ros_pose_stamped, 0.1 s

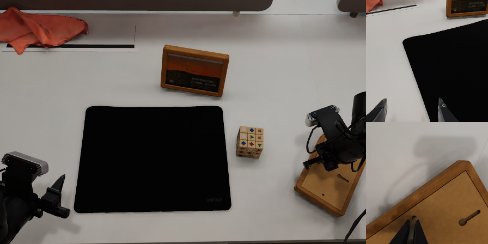R 358 -379 69, 23 9 -97, 35 -94 0, 6. L 297 221 134, 83 -30 -48, -34 -94 0, 51. Camera 3 -23 857, 50 -4 -87, -2 -100 3
right_pose: {position: {x: 0.3584, y: -0.3786, z: 0.0691}, orientation: {x: -0.977, y: -0.175, z: -0.123, w: 0.022}}
right_gripper: {position: 0.0063}
left_pose: {position: {x: 0.2967, y: 0.2207, z: 0.1337}, orientation: {x: 0.846, y: -0.151, z: 0.504, w: 0.087}}
left_gripper: {position: 0.0509}

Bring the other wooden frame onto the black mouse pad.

right_pose: {position: {x: 0.3589, y: -0.3783, z: 0.0780}, orientation: {x: -0.975, y: -0.178, z: -0.129, w: 0.020}}
right_gripper: {position: 0.0000}
left_pose: {position: {x: 0.2967, y: 0.2207, z: 0.1337}, orientation: {x: 0.846, y: -0.151, z: 0.504, w: 0.086}}
left_gripper: {position: 0.0503}
